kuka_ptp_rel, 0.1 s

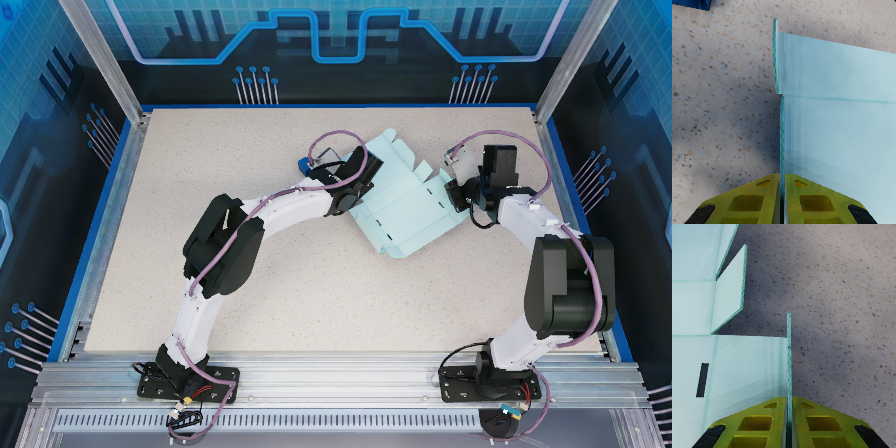R joints -2 92 55 -10 -15 -28, 422 -266 105, 66 26 -71, 50 -85 16, 2. L joints -40 125 96 -26 -23 -76, 438 -28 82, 66 -9 -74, 45 -75 49, 2. Camera -164 1 940, 50 0 -87, 0 -100 0

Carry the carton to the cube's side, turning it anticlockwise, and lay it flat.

R: PTP_REL {A1 3.02, A2 1.08, A3 1.10, A4 0.17, A5 0.34, A6 0.02}
R: GRIP(0.0)
L: PTP_REL {A1 0.52, A2 -4.29, A3 -5.83, A4 0.46, A5 -1.30, A6 -2.15}
L: GRIP(0.0)
